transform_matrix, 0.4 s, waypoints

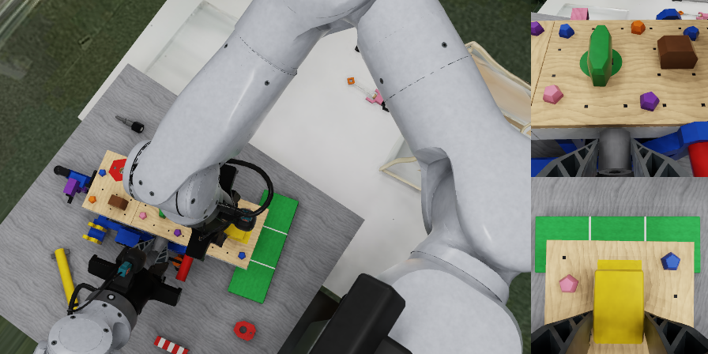R 259 -73 261, -22 -4 -97, -24 97 1, 28. L 334 17 231, 17 -69 -70, -97 -24 0, 20. Camera 124 22 1240, 13 -19 -97, -83 -56 0
right matrix: -0.944 -0.244 -0.223 0.259 -0.241 0.970 -0.042 -0.073 0.227 0.014 -0.974 0.261; gripper: 0.028
left matrix: 0.168 -0.971 0.171 0.334 -0.681 -0.240 -0.692 0.017 0.713 0.000 -0.701 0.231; gripper: 0.020

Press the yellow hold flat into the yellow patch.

right matrix: -0.969 -0.244 -0.031 0.255 -0.244 0.970 0.011 -0.074 0.028 0.018 -0.999 0.259; gripper: 0.000
left matrix: 0.173 -0.971 0.168 0.335 -0.680 -0.241 -0.692 0.017 0.712 0.005 -0.702 0.231; gripper: 0.000
